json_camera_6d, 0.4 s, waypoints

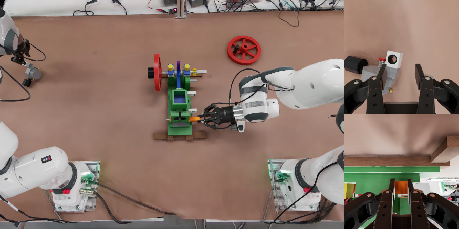R 135 21 1021, -86 15 49, -2 95 -32, 20. L -799 -304 1131, -29 27 92, 19 -92 33, 46. Camera 1042, -3 -33 -94
{"right": {"position": [0.135, 0.021, 1.021], "rotation": [0.508, 0.289, 0.812, -0.022, 0.946, -0.323], "gripper": 0.020}, "left": {"position": [-0.799, -0.304, 1.131], "rotation": [-0.938, -0.274, -0.213, 0.194, -0.924, 0.331], "gripper": 0.046}}

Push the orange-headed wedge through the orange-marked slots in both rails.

{"right": {"position": [0.131, 0.021, 1.022], "rotation": [0.505, 0.288, 0.813, -0.021, 0.947, -0.322], "gripper": 0.033}, "left": {"position": [-0.798, -0.304, 1.130], "rotation": [-0.938, -0.275, -0.212, 0.196, -0.923, 0.331], "gripper": 0.046}}
